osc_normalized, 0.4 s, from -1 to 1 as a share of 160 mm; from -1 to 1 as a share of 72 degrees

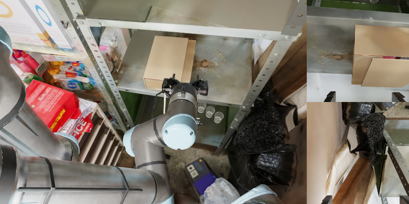R 375 -373 421, 47 0 -88, 1 100 0, 88. L 489 29 159, 87 6 -50, -7 100 -1, 76. Camera 66 -5 744, 46 19 -87, 21 -97 -10

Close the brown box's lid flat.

[0.000, 0.000, 0.000, 0.000, 0.000, 0.000, -1.00, 0.002, 0.000, 0.003, 0.000, 0.000, 0.000, -0.73]
